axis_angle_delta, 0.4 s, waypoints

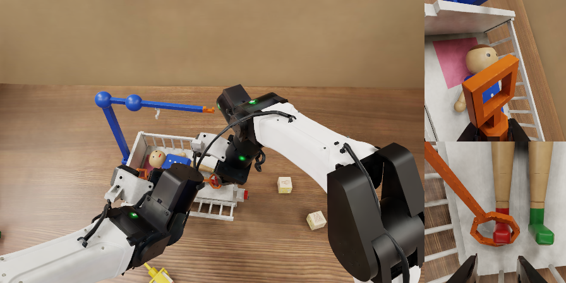R 377 8 82, 3 31 -95, 97 -25 -5, 27. L 342 144 134, 82 24 -51, 57 -34 75, 14. Camera 7 -5 703, 60 6 -80, 5 -100 -4

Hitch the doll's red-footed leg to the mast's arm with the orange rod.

right position: 0.4 0.8 0.3; rotation: 0.09 -0.99 0.11 2.8; gripper: 2.7
left position: 0.4 0.0 -1.1; rotation: -0.86 -0.51 -0.01 0.5; gripper: 0.0
